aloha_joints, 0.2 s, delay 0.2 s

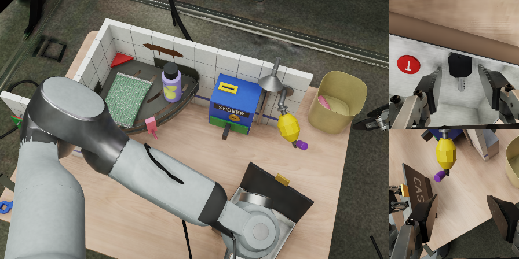R joints 62 61 -128 77 105 -21 -53, 537 -123 264, -3 56 -83, 81 -47 -35, 59. L joints -7 -62 82 -115 43 13 74, 313 41 17, 25 1 -97, -6 100 0, 41. Camera 83 78 994, 41 14 -90, 32 -95 0
[-0.120, -1.083, 1.436, -2.011, 0.746, 0.225, 1.287, 0.41, 1.080, 1.057, -2.227, 1.349, 1.840, -0.375, -0.930, 0.59]

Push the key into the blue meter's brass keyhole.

[-0.163, -1.106, 1.490, -2.003, 0.711, 0.256, 1.247, 0.41, 1.080, 1.057, -2.227, 1.349, 1.840, -0.375, -0.930, 0.60]
